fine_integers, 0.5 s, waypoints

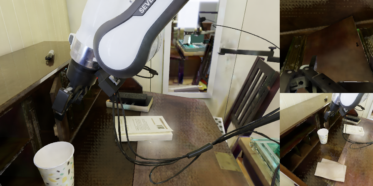R 681 -80 154, 46 -7 -89, 15 99 0, 88. Camera 443 396 428, 7 -91 -41, -100 -8 0
68147,-7967,15395,2004,26546,-539,8780

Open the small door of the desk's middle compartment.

65065,-9611,15395,1999,26552,-519,8780
